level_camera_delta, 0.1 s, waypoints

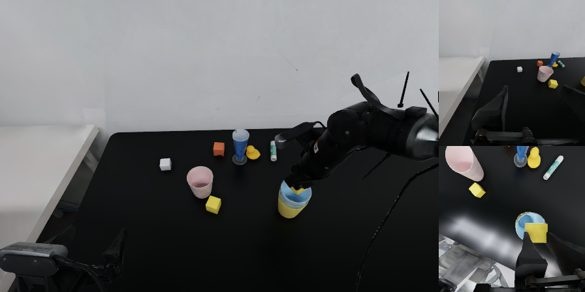R 178 459 288, -9 98 15, 87 0 50, 31. L -249 424 153, 9 35 93, 100 -2 -9, 100. Camera 629, -3 75 66, 100 4 0

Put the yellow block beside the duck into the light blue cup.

R501531500501501501494 L500500500
